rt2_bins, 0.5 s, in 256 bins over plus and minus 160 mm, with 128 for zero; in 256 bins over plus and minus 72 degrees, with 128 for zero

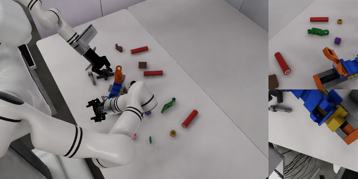R 204 -44 105, -41 55 -73, -10 -82 -56, 46. L 356 110 102, 41 -58 -71, -88 -46 -13, 27. Camera 115 -540 935, 29 50 -82, 86 -51 0

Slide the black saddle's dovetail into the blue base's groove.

0 128 128 128 128 128 128 74 129 148 120 154 138 104 144
